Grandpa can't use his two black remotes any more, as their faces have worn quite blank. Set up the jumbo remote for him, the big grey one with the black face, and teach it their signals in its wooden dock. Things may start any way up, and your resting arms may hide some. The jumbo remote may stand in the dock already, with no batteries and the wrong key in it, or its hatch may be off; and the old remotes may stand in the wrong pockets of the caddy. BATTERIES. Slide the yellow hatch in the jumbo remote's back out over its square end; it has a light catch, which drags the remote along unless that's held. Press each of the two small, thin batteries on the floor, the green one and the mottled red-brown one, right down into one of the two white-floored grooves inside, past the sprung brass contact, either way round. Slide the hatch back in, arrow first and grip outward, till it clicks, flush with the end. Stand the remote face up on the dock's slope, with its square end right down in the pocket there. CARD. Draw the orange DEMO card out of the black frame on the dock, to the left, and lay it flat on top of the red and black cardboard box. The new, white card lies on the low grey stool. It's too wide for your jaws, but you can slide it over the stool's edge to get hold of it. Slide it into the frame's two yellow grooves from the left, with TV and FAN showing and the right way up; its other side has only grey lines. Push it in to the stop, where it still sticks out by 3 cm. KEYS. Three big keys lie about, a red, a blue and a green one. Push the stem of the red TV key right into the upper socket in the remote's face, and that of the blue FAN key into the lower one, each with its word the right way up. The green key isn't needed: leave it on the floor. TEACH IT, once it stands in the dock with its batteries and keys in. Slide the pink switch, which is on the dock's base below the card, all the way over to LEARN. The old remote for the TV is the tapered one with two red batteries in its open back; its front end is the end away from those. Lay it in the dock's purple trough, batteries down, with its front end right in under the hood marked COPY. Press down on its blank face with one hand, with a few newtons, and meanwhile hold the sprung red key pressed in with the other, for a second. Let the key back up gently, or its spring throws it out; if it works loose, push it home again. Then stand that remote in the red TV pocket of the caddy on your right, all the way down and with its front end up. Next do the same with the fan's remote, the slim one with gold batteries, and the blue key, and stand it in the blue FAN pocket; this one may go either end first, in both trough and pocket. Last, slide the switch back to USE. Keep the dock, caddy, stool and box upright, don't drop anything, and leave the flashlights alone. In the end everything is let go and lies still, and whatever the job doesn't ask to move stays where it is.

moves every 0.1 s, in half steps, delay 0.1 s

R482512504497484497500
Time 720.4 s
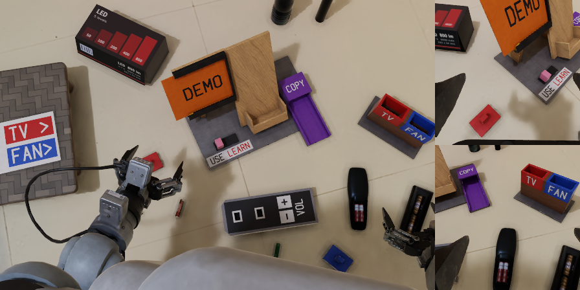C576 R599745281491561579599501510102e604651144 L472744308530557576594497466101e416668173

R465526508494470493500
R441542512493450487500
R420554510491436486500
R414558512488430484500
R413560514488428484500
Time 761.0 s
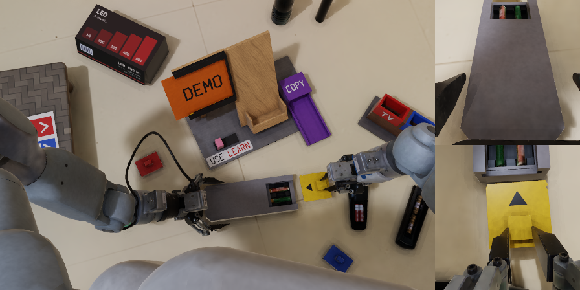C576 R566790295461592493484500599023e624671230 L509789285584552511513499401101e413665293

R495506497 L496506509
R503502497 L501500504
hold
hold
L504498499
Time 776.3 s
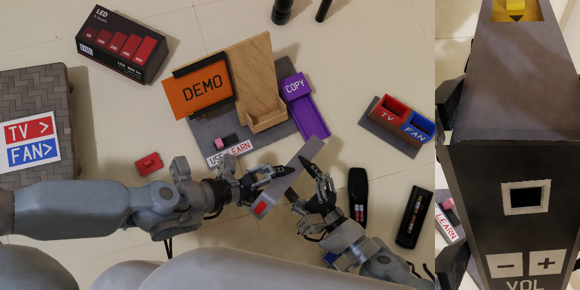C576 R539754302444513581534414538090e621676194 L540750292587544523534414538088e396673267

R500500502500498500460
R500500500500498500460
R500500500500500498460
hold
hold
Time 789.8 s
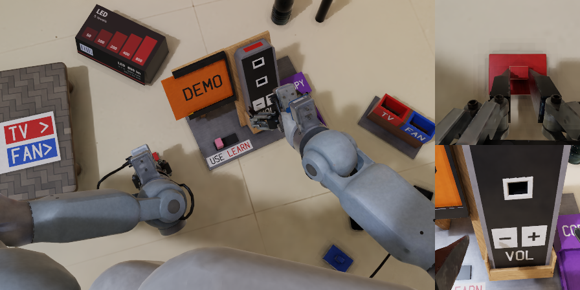C576 R531765346472573563591500541101e610685230 L457794311477587544589500546017e400680261

hold
R508498480497492507494 L499476502
R515494458497484515494 L497452503502500500490
R508484428497468530482 L513430503500502482490
R483474401494454545485 L533422499496502464490
R483468391493448551476 L554430494494504446490e424426464
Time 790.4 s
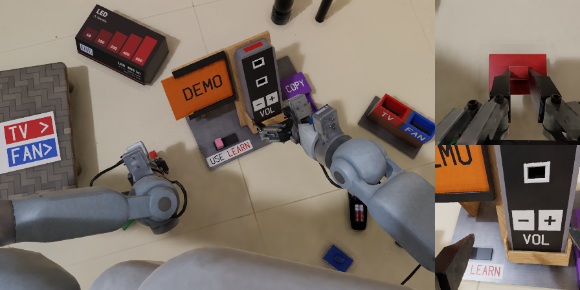C576 R529761334447566553580517557089e618679225 L458785311484589543589494546017e394674260

R481464392494448553483 L577444486493506434490e430426457
R483466391495450550484 L574450483492504432490
R483464391495450548491 L575450487492504430490
R490474420496462536495 L573450487492504430490
R494484450497476523500e476524512 L570452490492504432490
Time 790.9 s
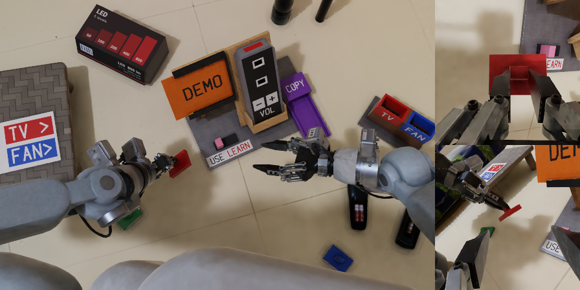C576 R521748304406531514528547583063e623674225 L479770307542584535571445544017e379657252

R499494478498490511500e484516502 L567456488490504432490
L567456488490504432490
L563456489491504436490e519548475
L561454490492504438490e529564475
L542464496493502452490
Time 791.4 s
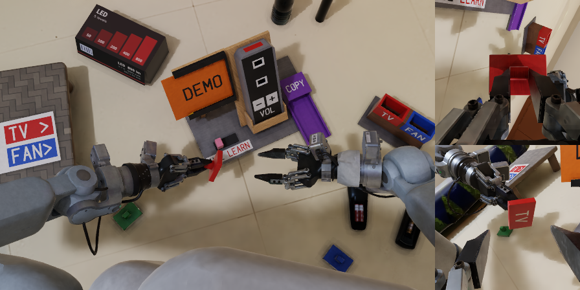C576 R521747300403524507518550585063e621676226 L500755302587543526527416547017e379659248

L524480498495500468490
L511490502499500486490
hold
L499498504
hold
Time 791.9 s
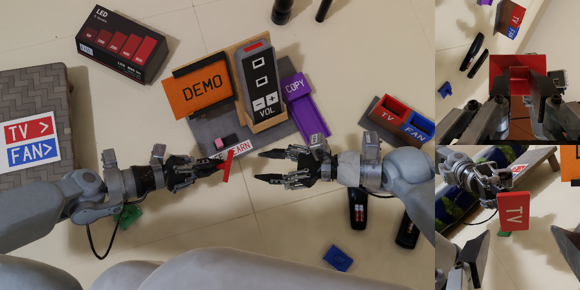C576 R521747300403524507519550585063e620677226 L505751301594526524511414550017e384667246

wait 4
R475504500501498504500
R453510501499498506500
R442510499499498506500
R451512499499500506500
R459510501
R466512502
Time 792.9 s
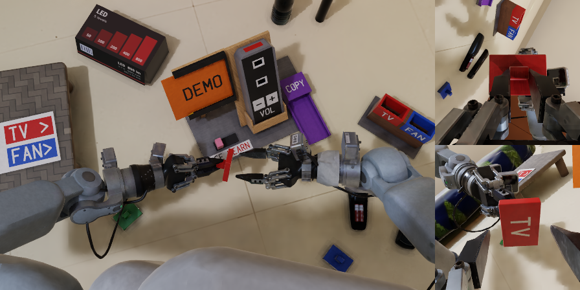C576 R510748300402519506515550585063e615682229 L505751302594526524511414550017e383667247

R478508503
R488504501
R496504499500500498460
R500504498500500498460
R500500498500500498460
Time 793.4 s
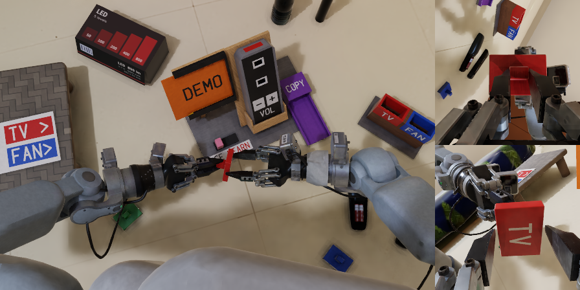C576 R506750301402519507515550585048e612683230 L505751302594526524511414550017e383667247

R500500498500500498460
R500502498500500500460
R500502498500500500460
hold
hold
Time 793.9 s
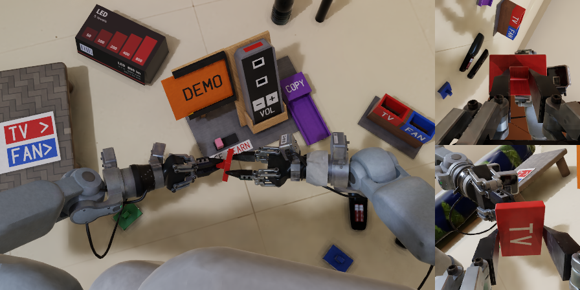C576 R506750301402519507516550585043e613683230 L505751302594526524511414550018e383667247

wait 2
L502500500500500500516
L502500500500500500516
L500500500500500500513
R501498504
R501498504
R501498504
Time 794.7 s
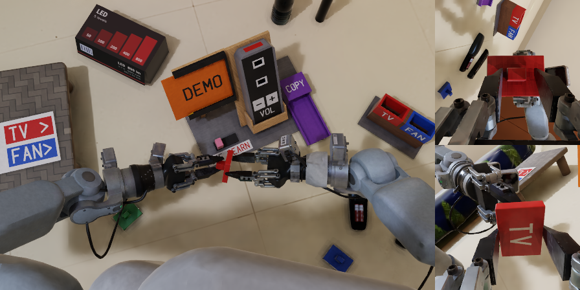C576 R506750300402519507516550585043e613683229 L505751302594526524511414550032e383666246

R501498504
L485498495
L470496493
R525490509512500489490 L451492485
R549480515522500479490 L444486480
R575474530536500463490 L453488482
R583476538546502450490 L466490487
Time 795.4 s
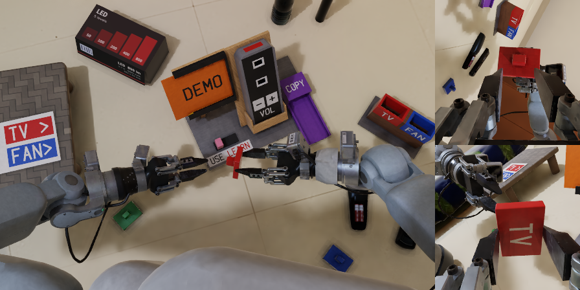C576 R513749303405531510522538590043e619678227 L495748300594526524511414549032e379660246

R578472545551502447490 L484494491
R568472544553500447490 L495498495
R546472549553498447490 L499500496e499492515
R532476550551500445490 Le500492516
R513476555551500447490e503498493
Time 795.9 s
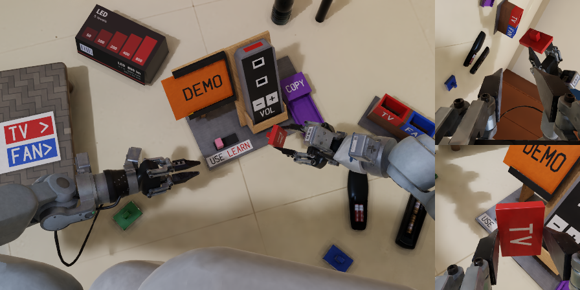C576 R534747317433565536529479593043e632663222 L493747298594526524511414550032e378656247

R504478554551500447490e490514502
R487480560549502447490
R473484562549502447490
R461482571549502447490
R460486573549504445490
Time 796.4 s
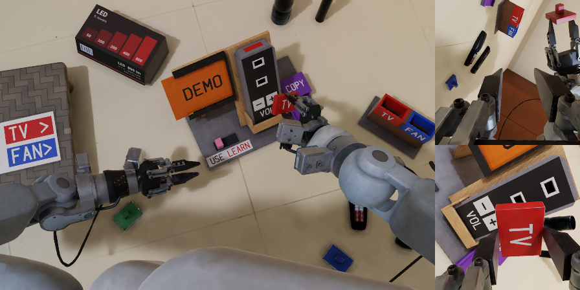C576 R537743336471565570505428569043e627669226 L492747298594526524511414550032e378656248

R459492569541500454490e401602507 Le499494515
R463510554527500465490 Le500494516
R483520541512504483490
R484522530505502495490e447540492
R496512517e468528485
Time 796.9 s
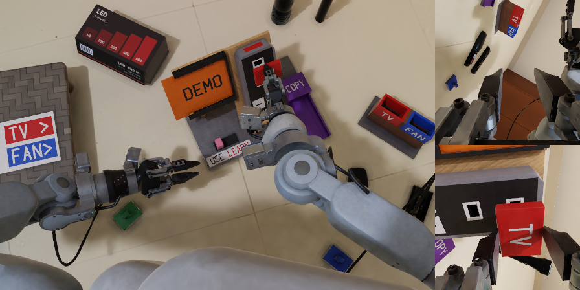C576 R529741352490548587479414546043e608686232 L492747298594526524511414550032e378655250

R500512500
R501506498
hold
hold
hold
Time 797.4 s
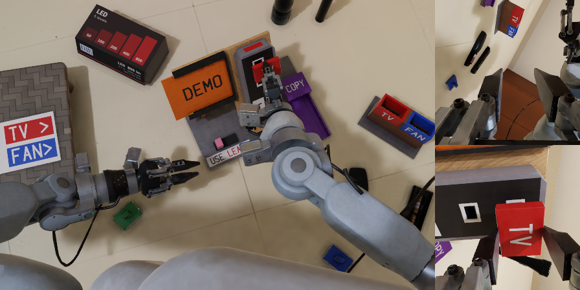C576 R529742354491548587479414546043e605689230 L492747298594526524511414550032e378655250

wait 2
R495504505500500498508
R490508511
R491508512e470522486
R494508512e466526477
R498514509
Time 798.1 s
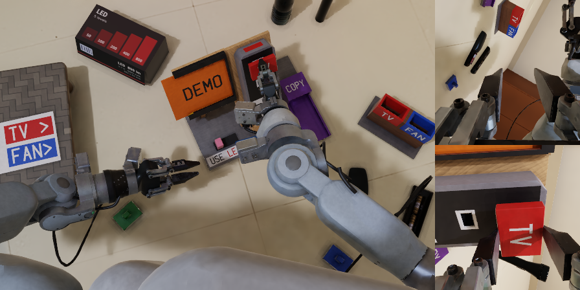C576 R526743356491548587478414545044e601691229 L492747298594526524511414550032e378655250

R498514511
R496512511e467520483
R494510512e462524478
R499506506
R503504503
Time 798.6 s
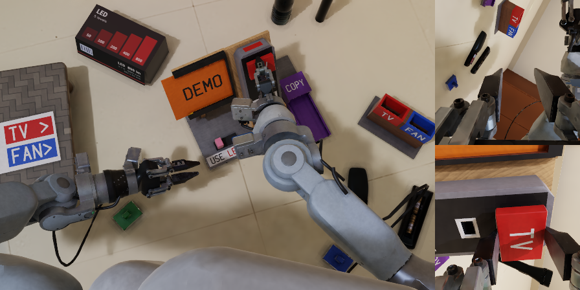C576 R525746358491548587478414546044e594696226 L492747298594526524511414550032e378655250

hold
hold
hold
R500500500500500500514
R500500500500500500511
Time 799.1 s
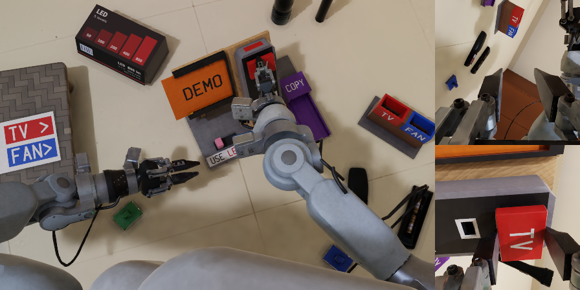C576 R525746358491548587479414546045e594696226 L492747298594526524511414550032e378655250

R500500500500500500507
hold
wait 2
R503496493
R506494488499500502500
R506496490499500502495e495506477
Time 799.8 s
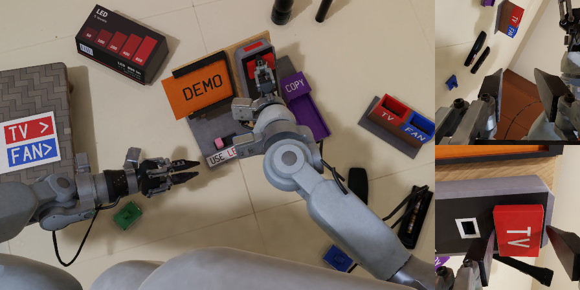C576 R526746358491549587479414546054e594696225 L492747298594526524511414550032e378655250

R503498497500500502495e490508482
R500500498500500502495
R500498500500500500495
R502498500500500500495
R502498500500500500495
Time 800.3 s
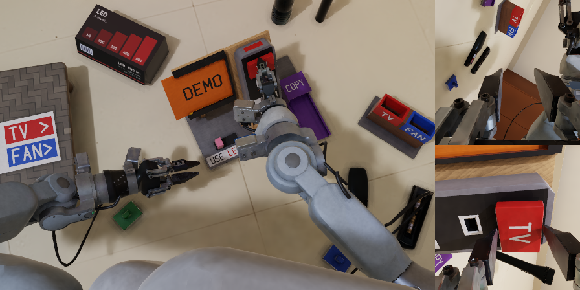C576 R526745357490549587480414546047e593697222 L492747298594526524511414550032e378655250

R502500500500500500495
R500500500500500500495
R500500500500500500495
R500500500500500500495
R500500500500500500495
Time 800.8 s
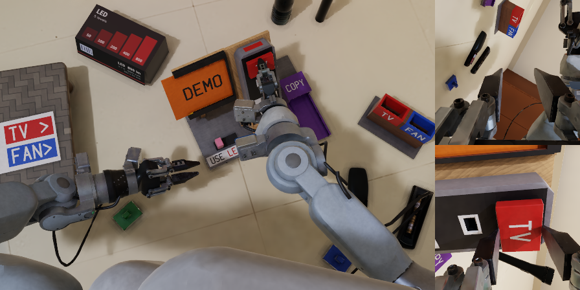C576 R526745357490549587480414546043e593697222 L492747298594526524511414550032e378655250

R499502502500500500508
R497504507
R496506509e473512490
R496504509e470514486
R499504504
